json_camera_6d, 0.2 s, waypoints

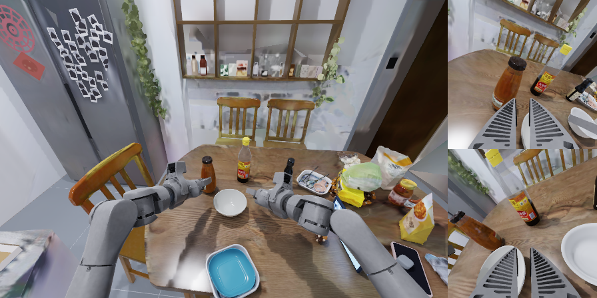R 117 182 764, -34 7 94, 88 38 29, 25. L -74 131 753, 39 -2 92, 90 -20 -39, 26. Base. Camera 671, 0 -84 -54
{"right": {"position": [0.117, 0.182, 0.764], "rotation": [0.333, -0.924, 0.185, 0.880, 0.376, 0.290], "gripper": 0.025}, "left": {"position": [-0.074, 0.131, 0.753], "rotation": [-0.192, -0.980, 0.058, 0.900, -0.199, -0.388], "gripper": 0.026}, "base": [0.000, 0.000, 0.000]}

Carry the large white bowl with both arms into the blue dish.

{"right": {"position": [0.116, 0.183, 0.763], "rotation": [0.335, -0.923, 0.189, 0.878, 0.378, 0.293], "gripper": 0.026}, "left": {"position": [-0.056, 0.155, 0.760], "rotation": [-0.292, -0.949, 0.122, 0.887, -0.316, -0.336], "gripper": 0.025}, "base": [-0.001, 0.000, -0.001]}
